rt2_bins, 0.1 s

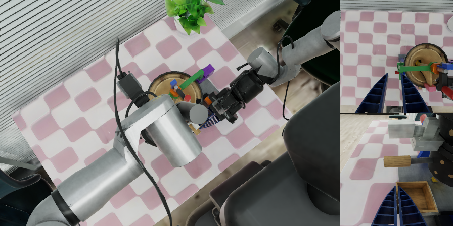R 278 -21 36, -2 87 -49, 100 4 3, 3. L 363 142 309, 43 0 -90, 4 -100 2, 24. Camera 153 208 1120, 20 -15 -97, -59 -81 0

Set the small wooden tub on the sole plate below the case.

0 131 128 128 128 128 128 255 128 128 128 128 128 128 195
